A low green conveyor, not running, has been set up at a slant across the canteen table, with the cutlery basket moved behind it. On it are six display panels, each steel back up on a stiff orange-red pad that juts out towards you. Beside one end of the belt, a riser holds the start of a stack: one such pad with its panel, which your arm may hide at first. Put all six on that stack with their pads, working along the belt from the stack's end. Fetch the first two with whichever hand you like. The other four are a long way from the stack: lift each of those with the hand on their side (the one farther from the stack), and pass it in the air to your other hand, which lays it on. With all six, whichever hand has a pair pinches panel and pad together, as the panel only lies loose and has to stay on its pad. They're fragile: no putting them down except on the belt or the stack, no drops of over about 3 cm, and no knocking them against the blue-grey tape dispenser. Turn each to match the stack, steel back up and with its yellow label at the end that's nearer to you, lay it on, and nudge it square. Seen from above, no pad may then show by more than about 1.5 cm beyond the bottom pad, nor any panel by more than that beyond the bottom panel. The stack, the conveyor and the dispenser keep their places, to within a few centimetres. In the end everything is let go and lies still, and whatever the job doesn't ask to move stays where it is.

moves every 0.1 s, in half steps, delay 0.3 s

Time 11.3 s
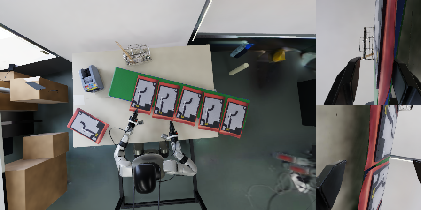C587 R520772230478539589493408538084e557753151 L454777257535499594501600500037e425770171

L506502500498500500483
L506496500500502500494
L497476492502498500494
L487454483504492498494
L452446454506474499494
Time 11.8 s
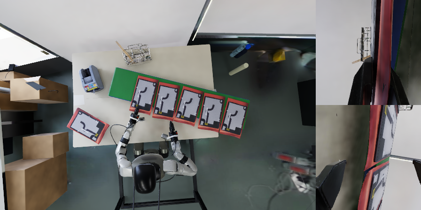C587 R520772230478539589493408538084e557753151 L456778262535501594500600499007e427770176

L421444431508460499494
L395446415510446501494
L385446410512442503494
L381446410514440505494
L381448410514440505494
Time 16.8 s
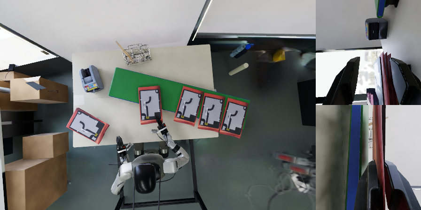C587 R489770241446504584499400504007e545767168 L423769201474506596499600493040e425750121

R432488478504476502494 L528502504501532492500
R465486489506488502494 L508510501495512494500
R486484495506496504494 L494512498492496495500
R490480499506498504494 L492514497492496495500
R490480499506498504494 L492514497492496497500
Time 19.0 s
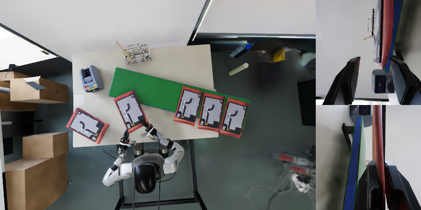C587 R463767234423501564499400501007e537770178 L438767218522498598501600502038e413752134

L498504502498498502483
L498496502502500500494
L498496502502500500494
L498496502502500500494
R500500500500500500534 L496496502
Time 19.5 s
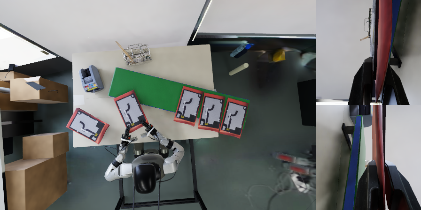C587 R463767234423501564499400501007e537770178 L439769223521501598501600499007e413758140

R500500498500500500534 L498496502
R526504480498500498525 L471494490502498502494
R549508462498502496506 L446486477506496500494
R592510452498510498500 L411480458506486500494e486432451
R616506454500516500500 L388470450508478499494e497424444
R641508468500526500500 L372462445510468499494
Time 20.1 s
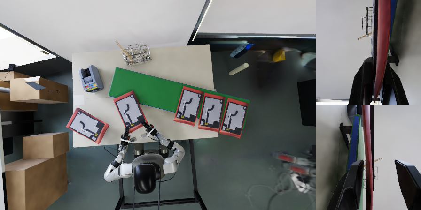C587 R466766233424500565500400500039e540769176 L436770222520504598500600496007e413755138

R650506480500534502500 L366456447512464501494
R657508489500538502500 L362458446512460501494
R663512494502540500500 L358462446510458503494
R667514496500540500500 L356470452508458503494
R669520494498542500500 L355478456508460503494
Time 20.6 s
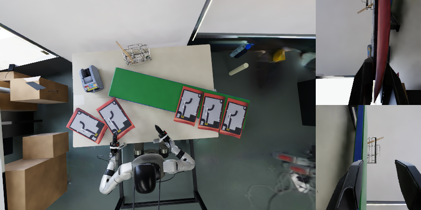C587 R494770224436502577499400502040e555757158 L412768208500504600501600496007e412739126

R671520492498542498500 L364492467506464500494
R675522493498542498500 L372502473506466500494
R675524491496540498500 L389508485504470502494
R678524489496542498500 L401510490502474502494
R652522487494536498500 L437508491500484502494
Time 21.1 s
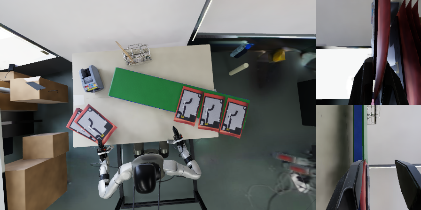C587 R529772223462500592501400500040e560743150 L385766198472502596501600498007e414734123

R628520485494530498500 L467504491500490500494
R577514488494518498500 L487498493
R545510492494510496500 L490494497
R521508494494506496500 L490494497
R517508493494504496500 L490492497
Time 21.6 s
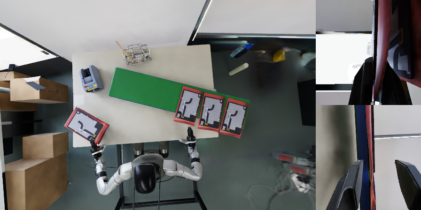C587 R558776222485500599502400500040e561740149 L372768197461502592502600499007e412737127

R517506493494504496500 L490492497
R515506493494504498500 L492492497
R512506495494502498500 L494494500
R508506497
R504504498
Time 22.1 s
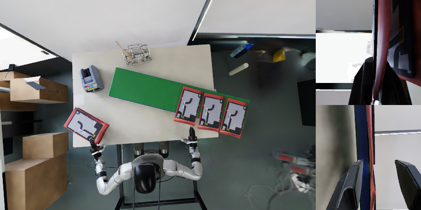C587 R561776222488500599501400501040e561740149 L371768196460502592502600499007e412737127

hold
hold
hold
hold
R496502522 L500510498498502500494
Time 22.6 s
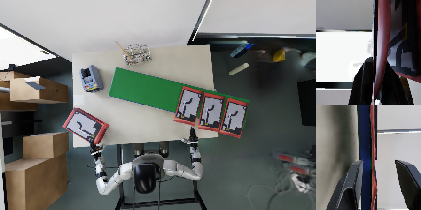C587 R563776221488503599500400503040e561740150 L371768196460501591501600500007e412737127

R494500546 L500520498496502500494
R495500566 L502526498494502500514
R498504572 L504528496490502497500
R498504566498502500491 L504516500479502492514
R499506558498502500491 L502508502467502487505
R501506532498502500464 L504494496461502483513
R503502514500502500469 L507490491463500481512
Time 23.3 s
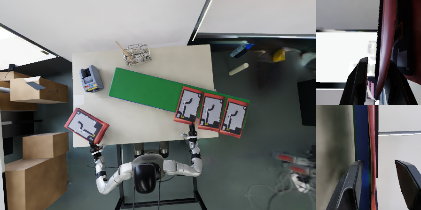C587 R561776233487502599500400502038e561744155 L370770196460503592501600498019e411737127

R502500502500502500483 L521492460475500486507
R500496504502502500494 L534494433489500491500
R486474503504498500494 L542500411494502496500
R472452504506494500494 L546502409
R421446503506484500494 L575506440500516500500
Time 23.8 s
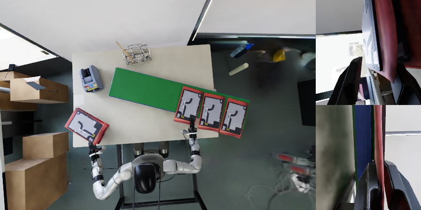C587 R561777238488504599500400504007e561746158 L372767191462528588511596475034e413726125

R377450508510474503494 L603506468504526502500
R343458507512466503494 L639508516508540501505
R335464504512464501494 L657508545512548501505
R327474500508464501494 L665510566514550501500e517550487
R328476498508464499494 L665510568516546501500e513570491
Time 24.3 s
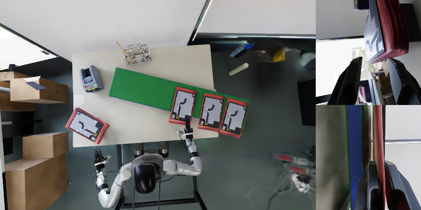C587 R548773238479505598501400506007e562744157 L386765180471523593507597478035e423722116

R328476494508462499494 L663516572514544499500
R328476492508462499494 L664518574512544497500
R328478490508462501494 L640520560508536495500
R326478488508462501494 L617520546506528495500
R329478486508462501494 L573520520499516494500e515550513
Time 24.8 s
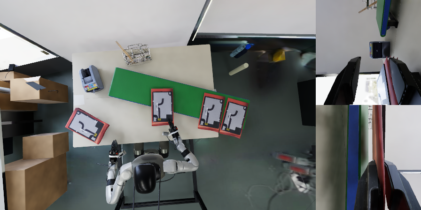C587 R512770238455504589500400505007e558753162 L418764197506504600498600496038e425735115

R329476486508462501494 L540518505494508496500
R355480488508468501494 L520516496492502495500
R379480488508472501494 L516510495494502496500
R429482490508482501494 L514510495494502496500
R464478493508490503494 L514508497494502496500
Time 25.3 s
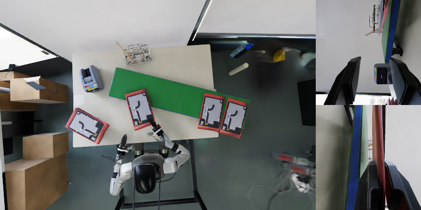C587 R476768236434504575500400505007e545766174 L434765206520497598498600503038e425749119

R485474493510496505494 L512506497
R488470497510496505494 L508502499
R488468497512496505494
R486468495511496507494
R490472495509498507494
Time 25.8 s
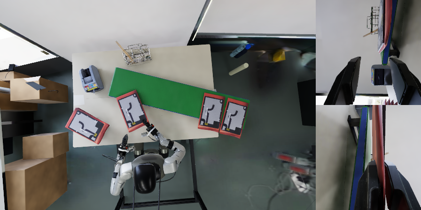C587 R466770236428507569497400506007e539769179 L435767206520499598500600501038e426749119

R492480497508498505494
R496488498
R498494500
hold
hold
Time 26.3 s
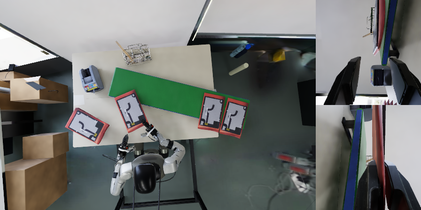C587 R465767235427502568499400502007e539769180 L436767206520500598500600500038e426749119

hold
L504500524
L508500551500502500500
L510502571
L512508577496502500500
L510512571494500500492
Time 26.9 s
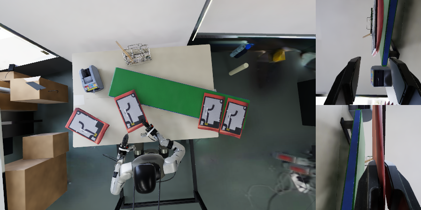C587 R465766235427501568499400501007e538769180 L436766209521499598500600501038e426751121

L511512563494500500492
L505512537494498498465
L501508516496500500469
L498504502498500500483
L498500502500500500494
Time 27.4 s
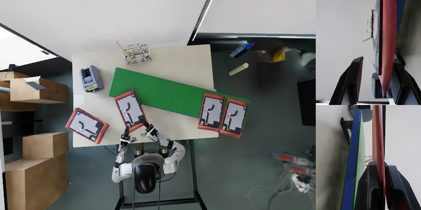C587 R465766235427501568499400501007e538769180 L439766224523499597500600501024e423764134

L498500502500500500494
L498498502502500500494
R502502500498500500534
R502502498498500500534
R528504478498502500525 L471494490502498500494
R552506458498504500506 L446486475504496500494
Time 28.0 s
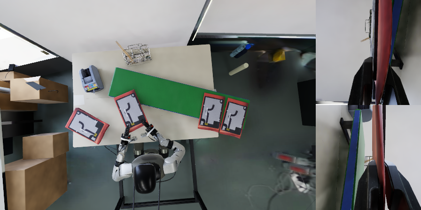C587 R465766235427501568499400501011e539769179 L439768225522501597500600499007e423764135

R599508448498514498500 L409480456506486500494
R627504450500524500500 L388470447508478499494
R652504460500536500500 L373460439508468499494
R659500473502542504500 L367454437510462501494
R664504482500546504500 L363454438512458503494
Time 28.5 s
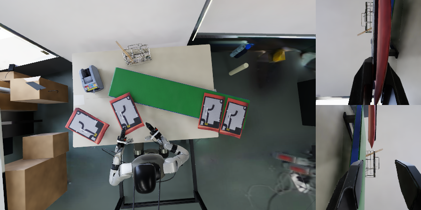C587 R477767228431502572499400502040e547765171 L429769218517505598500600495007e421757130

R668508484500546502500 L358460440510458503494
R670510484500548502500 L352468447508456503494
R674514484500548500500 L346476451506454502494
R678516483498550500500 L357488464506458504494
R680518481498550500500 L368498473506462504494
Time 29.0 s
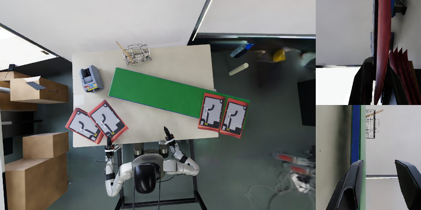C587 R512769222456501590500400501040e559748153 L402764203490503599501600497007e422745120

R682518479496550500500 L389504485504470504494
R683520475496550500500 L399506488504472504494
R685522473494550500500 L433500488502482504494e491516515
R687522471494552500500 L463496489502490504494
R689522468494552500500 L485492491
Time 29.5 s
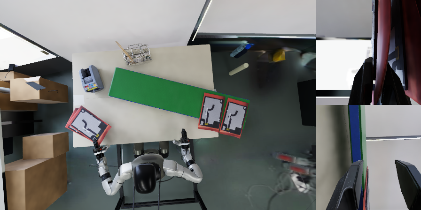C587 R548771219490500600501400500040e561737147 L377766198465502594502600498007e419745122

R690520466494552498500 L488486495501498506494
R663518465492544497500 L486486495504496504494
R637516465492538497500 L488486495504496504494
R585510471492524499500 L490488495
R550508474492514499500 L494492498
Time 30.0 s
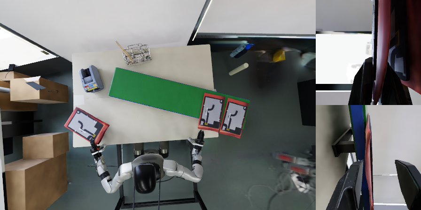C587 R585775216524499597502400499040e560739147 L372767197461503592502600498007e418747124

R524506480492508497500 L496496498
R522504482492506497500
R519502486492506497500
R517502485494506498500
R515500489494504498500
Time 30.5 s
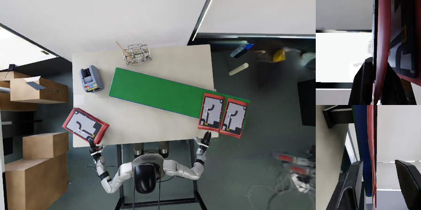C587 R596776214534500594503400499040e560743149 L371765196459501591501600500007e418747124

R511500493
R506500495
hold
hold
hold
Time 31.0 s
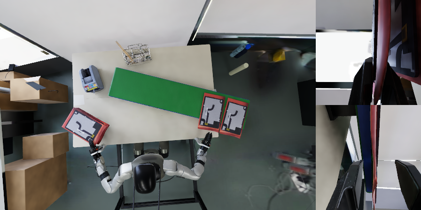C587 R598777212536503593502400502040e560742149 L371765196459501591501600500007e418747124

hold
R508498521 L500510500498500500494
R517500542 L500518500496500498494
R525500558500502498500 L502524500492500497514
R529504563 L504526500492502495500
R528506554496500498491 L502516502483502493512
R524508548496500500491 L502508504473502488500
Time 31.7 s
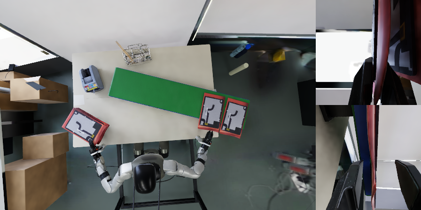C587 R600776217536502593502400501040e561744152 L371766196459501591501600499008e418747124

R514512523494500500464 L502494502465502483514
R505510508494500500469 L504486500461500481513
R500506500496498500483 L517490469471500484508
R498498502500498500494 L529494440485500489500
R486478505502496498494 L539500419495500494500
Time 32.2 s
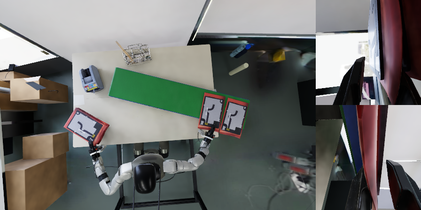C587 R605777228537502593502400502012e560749162 L371767196461518590507598483029e418742122

R473458508504494496494 L545500417
R430452516506488499494 L554500424498508500500
R395456527510482501494 L564504431498514500500
R360460537514476503494 L591508490500538500500
R352464538514476501494 L617512540500560498500
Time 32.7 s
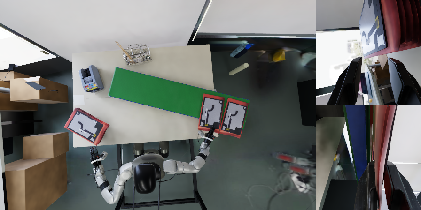C587 R603775226536506593500400506007e561745159 L377765181461528587512596475034e426733114

R349466534514478499494 L638516578500574498500
R347470531512476499494 L647520587500578496500e456532522
R343472527510474499494 L651518585502574496505
R344476523508474499494 L654520579500572496505
R344476521508476499494 L659522569498566496500
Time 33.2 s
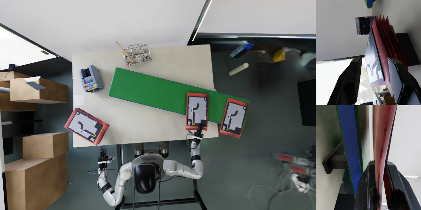C587 R576771230522505597502400505007e562739153 L397764187494523597500597477034e428733114

R344476517508476499494 L661522564500562494500
R342476515506476499494 L664522556501554492500
R342476513506476499494 L666522550499550490500
R365478509506480499494 L669524540499546490500
R389478503506482500494 L674526533499544490500
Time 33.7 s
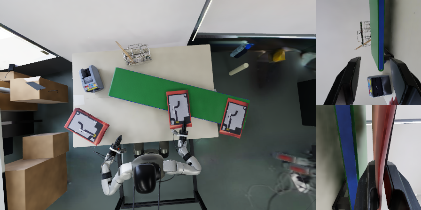C587 R543769235506504600501400504007e561746157 L429764208544514589490599489038e417745125

R436480499508490501494 L679526523499540490500
R466478497510494501494 L681526517499536490500
R484474499512496501494 L656528509497530492500
R486470503512496503494 L632526503496528496500
R486468505514496503494 L581522493494520500500
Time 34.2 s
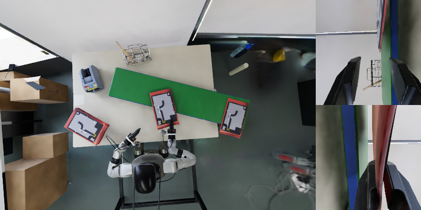C587 R521769237495506600500400506007e556757167 L464763221570502572497600501038e417764145

R486468505514496503494 L545516488494512501500
R488474501512496503494 L523512486496508504500
R494484500506498502494 L519506488498506502500
R496492500 L519504488498508502500
L519500488498508500500
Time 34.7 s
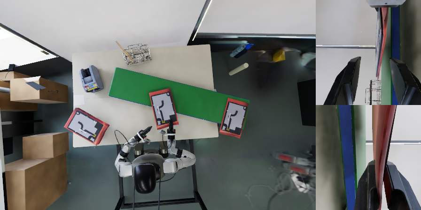C587 R520768237494504600499400504007e555758168 L482766224577499564500600501038e426772155

L515500491498506500500
L508498495
L506498497
L504498498
hold
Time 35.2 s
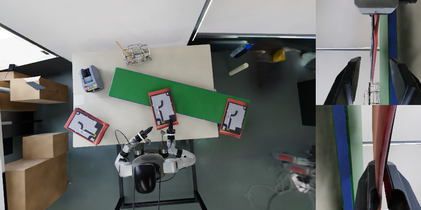C587 R519766237493501600500400501007e555758168 L483767223578501562499600500038e426773155

hold
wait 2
L522500520
L547500542
L562506553498500502492
L560516551496500506492
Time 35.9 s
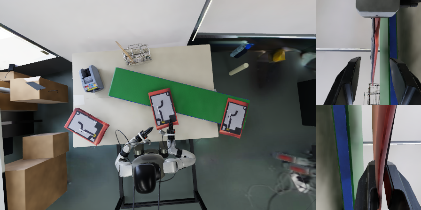C587 R519766237494502600500400502007e555758168 L485767223579500561500600500038e427773157

L538518531496500506465
L515516515498498504469
L500510504500498502483
L500500502502498500494
L500500502502498500494
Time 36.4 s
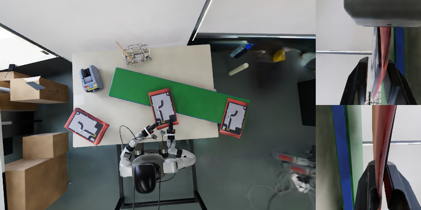C587 R520766237494501600500400501007e555758168 L496767232580500560500600499012e436776167

L500500502502498502494
R500502500500498500534
R500502498500498500534
R510504471498502500525 L471498492
R523512442494506500506 L443490483502498496494
